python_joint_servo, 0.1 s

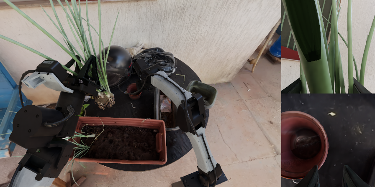R joints 16 136 128 -60 8 19, 536 -182 113, 40 -4 -91, -9 -100 0, 30. L joints -39 80 83 19 -9 -11, 360 53 541, 81 -46 36, -55 -80 24, 50. Camera 37 -3 800, 55 -17 -82, -30 -95 0
right.servo_j([0.274, 2.365, 2.234, -1.048, 0.144, 0.339])
right.gripper.move(0.030)
left.servo_j([-0.679, 1.402, 1.446, 0.330, -0.158, -0.198])
left.gripper.move(0.050)

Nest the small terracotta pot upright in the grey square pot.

right.servo_j([0.287, 2.376, 2.230, -1.019, 0.161, 0.362])
left.gripper.move(0.047)
